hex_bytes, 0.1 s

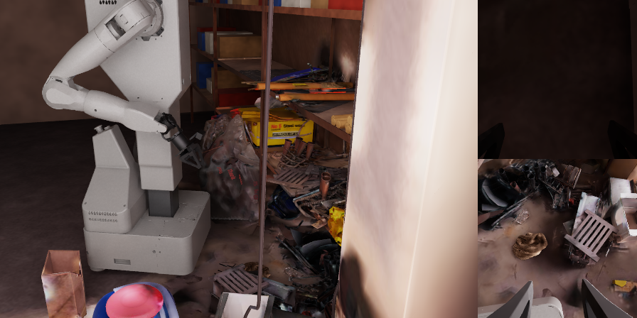R -156 630 1665, 65 74 -18, -27 0 -96, 42. L -450 1060 2318, 49 87 -5, -13 2 -99, 89. Base. Head 0 55. Camera 1222, 0 34 94, 100 0 0

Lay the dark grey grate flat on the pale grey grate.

80080080080080080086981E7FD80680381880701F84180080D800800
